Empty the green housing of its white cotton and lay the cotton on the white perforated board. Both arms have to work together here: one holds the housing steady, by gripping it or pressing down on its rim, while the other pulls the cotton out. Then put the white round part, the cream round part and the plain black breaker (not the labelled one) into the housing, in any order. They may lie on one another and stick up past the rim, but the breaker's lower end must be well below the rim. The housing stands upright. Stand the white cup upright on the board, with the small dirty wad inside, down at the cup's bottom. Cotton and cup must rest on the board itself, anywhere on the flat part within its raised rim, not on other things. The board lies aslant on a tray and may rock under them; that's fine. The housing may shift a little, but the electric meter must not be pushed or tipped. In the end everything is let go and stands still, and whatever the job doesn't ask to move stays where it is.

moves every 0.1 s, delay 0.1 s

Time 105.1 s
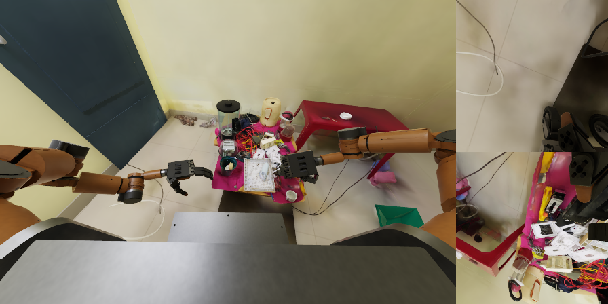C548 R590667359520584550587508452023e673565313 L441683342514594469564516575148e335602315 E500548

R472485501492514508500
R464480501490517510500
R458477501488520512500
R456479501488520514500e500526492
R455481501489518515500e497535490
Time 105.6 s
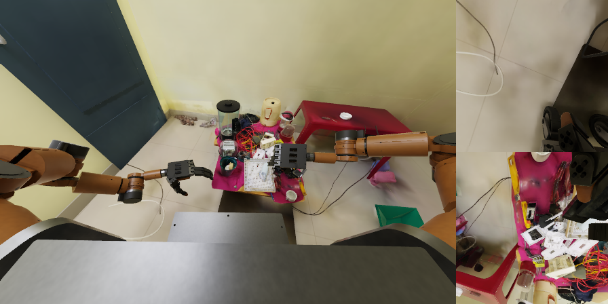C548 R572656361514595529565513425023e673570311 L441683342514594469564516575148e335602315 E500548

R456485501490517515500
R456488501490516516500
R456492502491514517500
R457494503492512518500
R457496503493511518500
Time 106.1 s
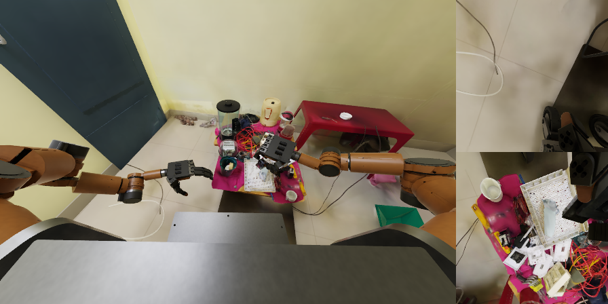C548 R548649365490599513534516407023e665593306 L441683342514594469564516575148e335602315 E500548

R458498505494511518500
R458498505494511518500
R457497505495511518500
R456497505495511518500
R456497505494511518500
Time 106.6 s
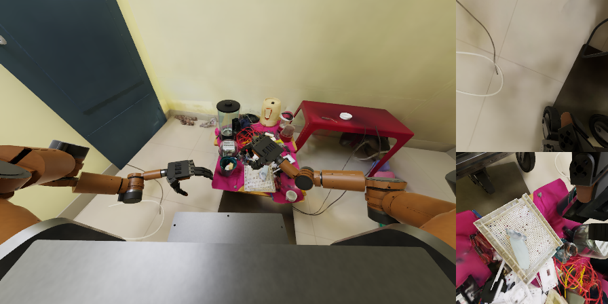C548 R525647369458590510507514401023e643613301 L441683342514594469564516575148e335602315 E500548

R457497505495511518500
R458498505496510517500
R463502504497506510500e447501494
R469505503498503504500
R477504503
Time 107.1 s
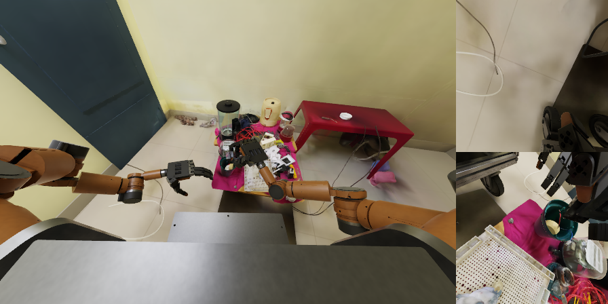C548 R504647374437576513487506401023e613620296 L441683342514594469564516575148e335602315 E500548

R484504502
R493502501
hold
hold
hold
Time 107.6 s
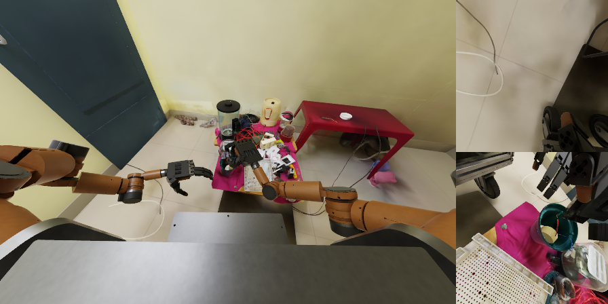C548 R498648375436576513486506401023e604619296 L441683342514594469564516575148e335602315 E500548

R499506500
R499513501
R498517501
R498519501
R498516500
R498512499
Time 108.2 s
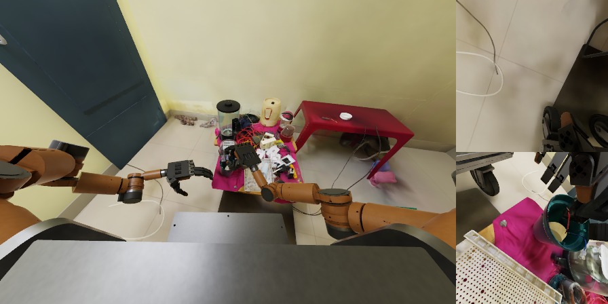C548 R498656375436576513486506401023e596618292 L441683342514594469564516575148e335602315 E500548

R499511499
R499510500
R499509500
R499508499e494509494
R500506500e497507495
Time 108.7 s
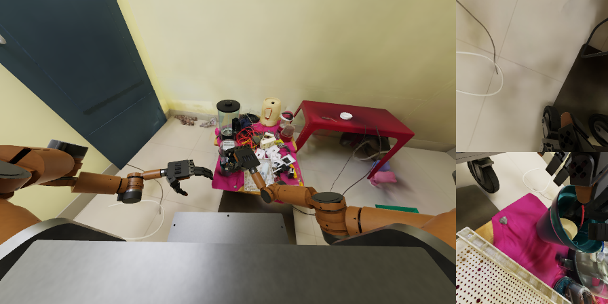C548 R497661375436576513486506401023e587617288 L441683342514594469564516575148e335601315 E500548

R499503499
hold
hold
hold
hold
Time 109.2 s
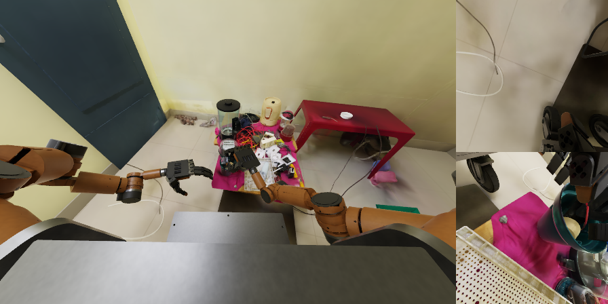C548 R500663376436576512489506401023e592619290 L445684341514594469562516577148e339603311 E500548

hold
hold
R500501500500500500512
R500501500500500500512
hold
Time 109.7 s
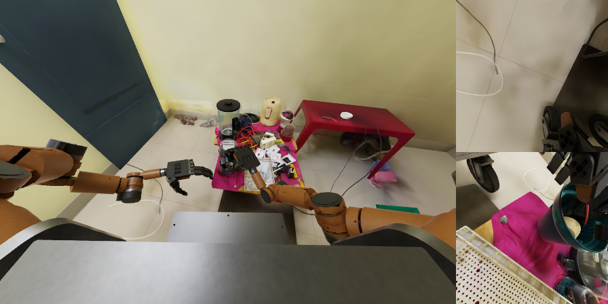C548 R500663376436576512489506401036e592619290 L445684341514594469562516577148e339603311 E500548

hold
hold
hold
hold
R500500500500500500508
R500500500500500500508
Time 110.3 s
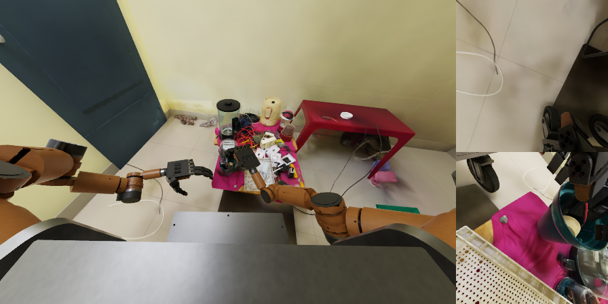C548 R500663376436576511489506401037e592619290 L445684341514594469562516577148e339603311 E500548

hold
hold
hold
hold
R500501500500500500508
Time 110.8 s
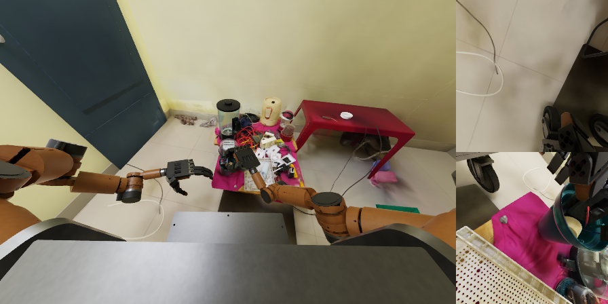C548 R500663376436576511489506401042e592619290 L445684341514594469562516577148e339603311 E500548

R500501500500500500508
hold
hold
hold
hold
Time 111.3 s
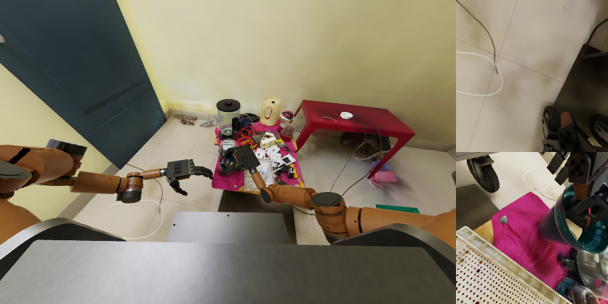C548 R500663376436576511489506401049e593619290 L445684341514594469562516577148e339603311 E500548

hold
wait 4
R501495500
R502490500
R505484501500500500500
R507481501500500498500
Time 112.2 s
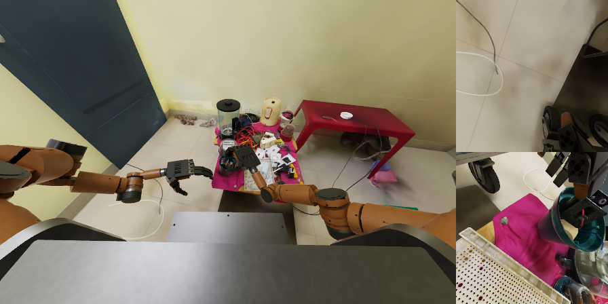C548 R500660375437577512489506401049e601620296 L445684341514594469562516577148e339603312 E500548

R511478500499498489505
R514478500499496479505
R517475500498495478500
R517476500498495477500e530489519
R514478499499495478506e516490515
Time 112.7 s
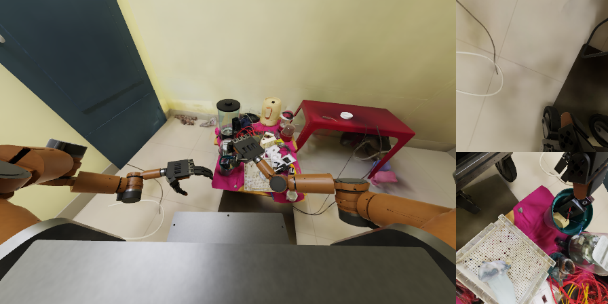C548 R508650375466594508497507400054e623618308 L445684342514594469562516577148e339603312 E500548

R512480499499496479506
R507486499498497487500
R502490498498498494500
R502495500500500496500
R499498499
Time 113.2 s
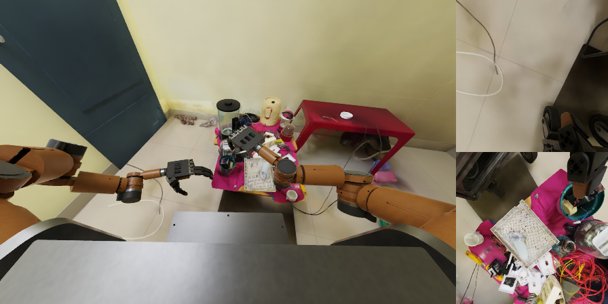C548 R513642375495600505505505400060e626614313 L445684342514594469562516577148e339603312 E500548

hold
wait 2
R506502500
R512504500
R524509500500502499507
R535512500499503499507
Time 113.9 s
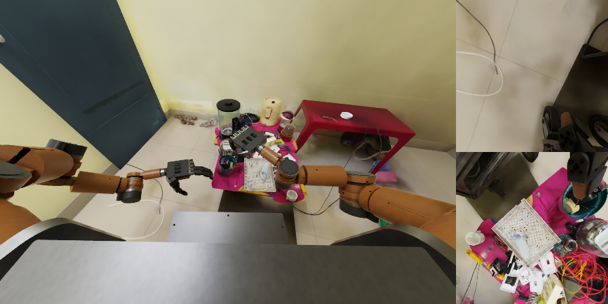C548 R517643374495600505504505400063e630614312 L445684341514594469562516577148e339603311 E500548

R544515499499503499508
R551517499500504498506
R553518500499504498507
R552518500499504498506
R550519500500504498505
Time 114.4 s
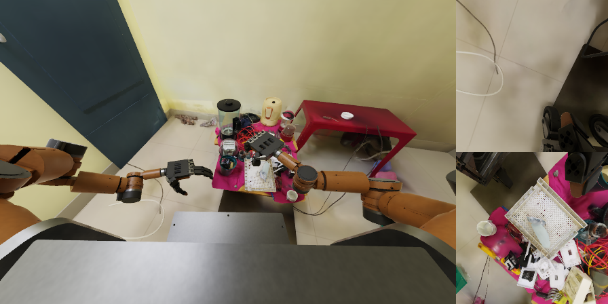C548 R545652374498600504497504400080e651615305 L445684342514594469562516577148e339603312 E500548

R549521499499504498500
R547521500499503498500
R546521500499503499500
R545522500499504499500
R544524500499503499500
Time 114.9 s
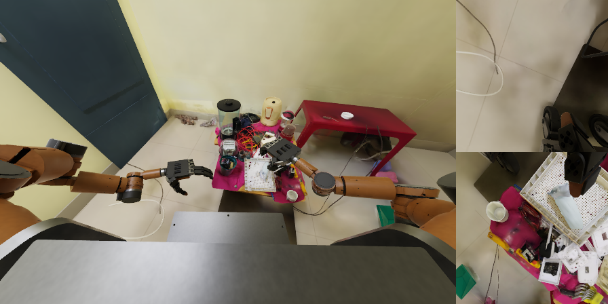C548 R570663373499600502490502400083e669610297 L445684342514594469562516577148e339603312 E500548

R542524500499503499500
R542524501500503498500
R538523501500502499500
R536522500499502499500
R525515500
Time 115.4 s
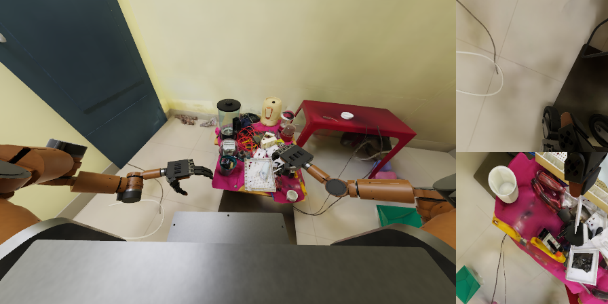C548 R591675373499600500486500401083e678605292 L445684342514594469562516577148e339603312 E500548

R515509500500501499500
R508504500
R502501500
hold
hold
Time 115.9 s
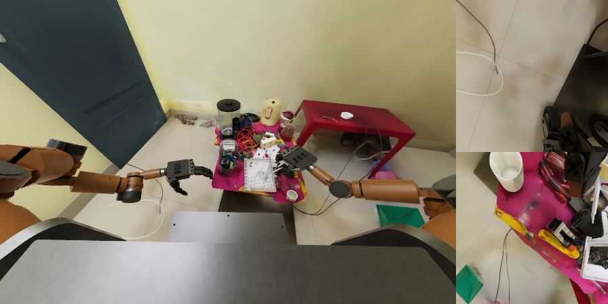C548 R595677373500600500485500401083e680604291 L445684342514594469562516577148e339603312 E500548

hold
R501505500
R501510499
R501512498
R501513499
R500511500
R500508500
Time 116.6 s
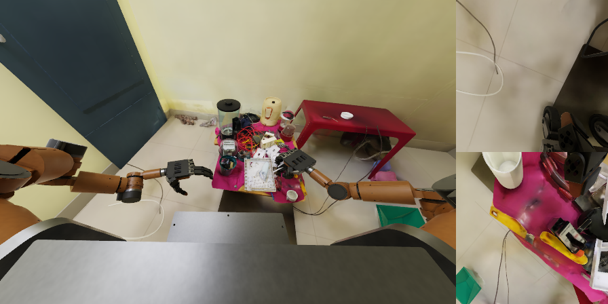C548 R595683372500600500485500401083e678605291 L445684342514594469562516577148e339603312 E500548

R500506499
R500504498
R500502495
R500501493
R500501493
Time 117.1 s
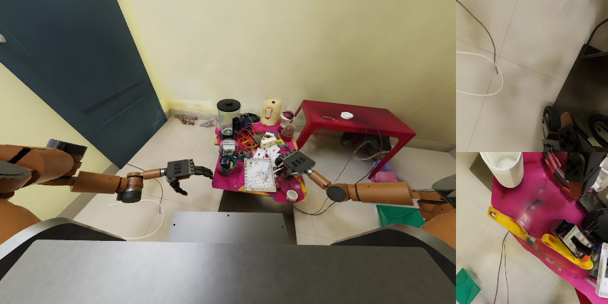C548 R595685371500600500485500401083e678606291 L445684342514594469562516577148e339603312 E500548

R501501492
R501501492
R500501493
R500500494
R500500494
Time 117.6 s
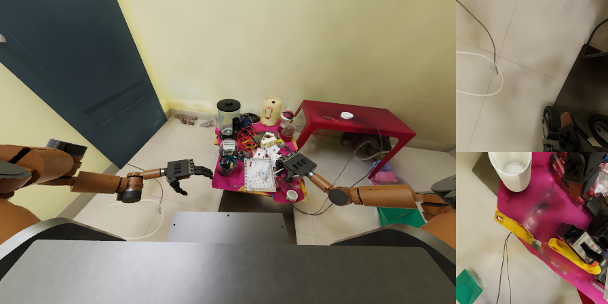C548 R595685367500600500485500401083e679606289 L445684342514594469562516577148e339603312 E500548

R500494499
R499488504
R499479503
R500471500
R502479489502494494500
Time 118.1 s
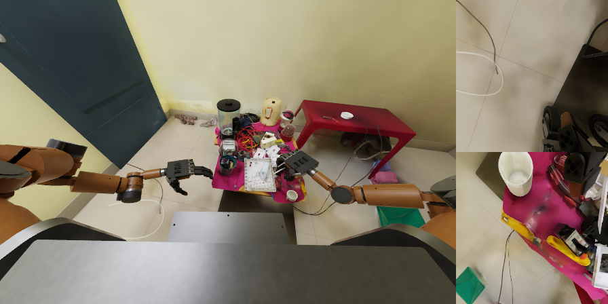C548 R595676367500600500485500401083e682602289 L445684342514594469562516577148e339603312 E500548

R502489480503488489500
R503496473504484485500
R505501468506480482500
R505503466506479481500
R505502466506480481500
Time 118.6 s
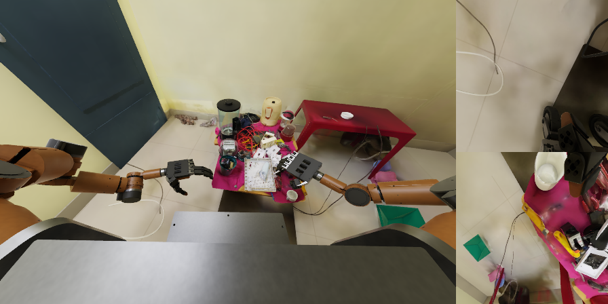C548 R596673351529595515520509402083e689592289 L445684342514594469562516577148e339603312 E500548

R504502466505480481500
R504503466505479481500
R503502468505481484495
R504502471505483485495
R502502479503489489500
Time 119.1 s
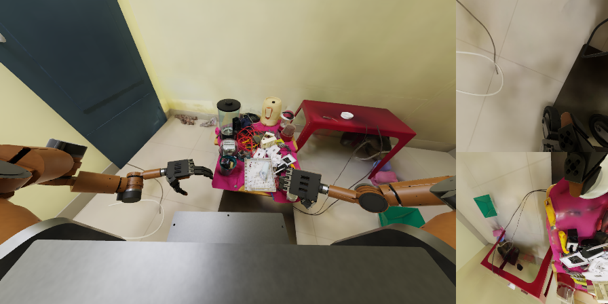C548 R598674335548579538555506417078e692585289 L445684342514594469562516577148e339603312 E500548

R501501488501494494500
R500501493500497498500
Re501503495
Re501503495
hold
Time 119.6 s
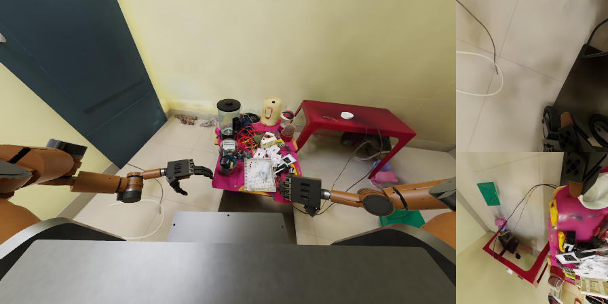C548 R599674330551574544563503422078e693585287 L445684342514594469562516577148e339603312 E500548

hold
hold
hold
hold
R501507500
R502513500
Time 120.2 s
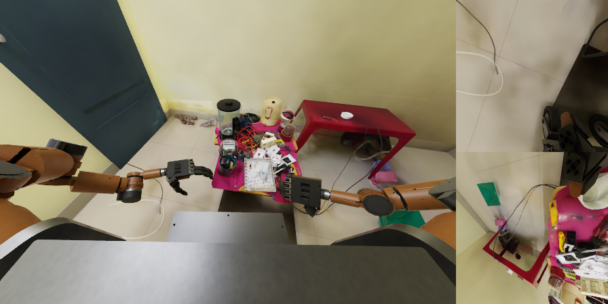C548 R599675330551574544562503422078e693586287 L445684342514594469562516577148e339603312 E500548

R502517500
R503521499
R503518499
R502513500
R502511500
